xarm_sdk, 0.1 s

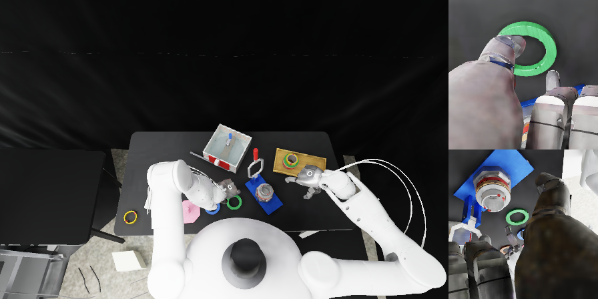R 345 -272 238, 1 0 -100, -74 -67 0, 85, tips -53 -54 197, -49 -152 196, -18 -80 94, 2 -80 88, 23 -81 82. L 357 32 50, 8 8 -99, 68 -73 -1, 43, tips -44 75 196, -42 126 197, -17 77 97, 3 78 91, 24 78 85. Camera 8 50 1295, 45 1 -90, 0 -100 -1
right.set_servo_cartesian([345.4, -271.6, 237.6, -179.8, -0.2, -48.1])
right.set_gripper_position(766)
right.move_thumb(-52.7, -53.7, 196.7)
right.move_index(-49.4, -151.9, 196.0)
right.move_middle(-18.3, -79.7, 94.0)
right.move_ring(1.8, -80.4, 87.7)
right.move_little(23.1, -80.8, 81.7)
left.set_servo_cartesian([356.8, 31.9, 50.3, -179.6, -6.5, 43.1])
left.set_gripper_position(385)
left.move_thumb(-43.6, 74.6, 196.1)
left.move_index(-42.0, 126.0, 196.9)
left.move_middle(-17.2, 77.3, 97.4)
left.move_ring(2.6, 77.6, 91.5)
left.move_little(24.0, 78.4, 84.9)

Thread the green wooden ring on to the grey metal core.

right.set_servo_cartesian([345.3, -271.6, 237.5, -179.8, -0.2, -48.2])
right.set_gripper_position(779)
right.move_thumb(-52.4, -54.6, 196.9)
right.move_index(-49.3, -151.6, 196.1)
right.move_little(23.0, -80.9, 81.7)
left.set_servo_cartesian([343.4, 25.2, 47.3, -180.0, -6.0, 41.8])
left.set_gripper_position(415)
left.move_thumb(-43.5, 74.9, 196.1)
left.move_index(-41.9, 125.6, 196.9)
left.move_ring(2.6, 77.6, 91.4)
